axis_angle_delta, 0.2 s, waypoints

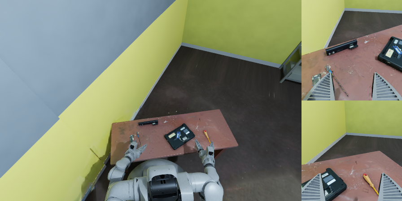R 332 -408 218, 89 -24 -40, -26 -97 -1, 119. L 379 111 191, 70 -37 -61, -45 -89 2, 87. Camera -111 44 1382, 62 -4 -78, -10 -100 -2

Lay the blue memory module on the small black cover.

right position: 0.1 -0.8 0.0; rotation: 0.48 -0.08 -0.87 0.5
left position: 1.4 -3.2 -0.8; rotation: 0.61 0.63 -0.48 3.6; gripper: 8.1
